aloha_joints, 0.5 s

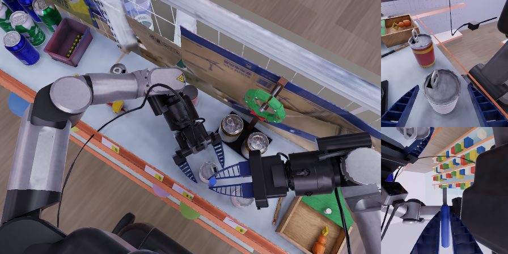R joints -75 -59 58 -84 -156 84 1, 279 -10 219, -55 76 -34, -81 -58 0, 15. L joints -83 52 -97 -71 -11 -71 28, 321 18 44, -46 -78 -44, -86 51 0, 84. Camera 201 4 843, 25 15 -96, 52 -85 0
[-1.454, 0.910, -1.701, -1.236, -0.196, -1.233, 0.486, 0.82, -1.316, -1.029, 1.018, -1.463, -2.729, 1.465, 0.023, 0.14]

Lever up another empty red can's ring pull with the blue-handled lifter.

[-1.429, 0.989, -1.685, -1.279, -0.134, -1.226, 0.518, 0.83, -1.316, -1.029, 1.018, -1.463, -2.729, 1.465, 0.023, 0.00]
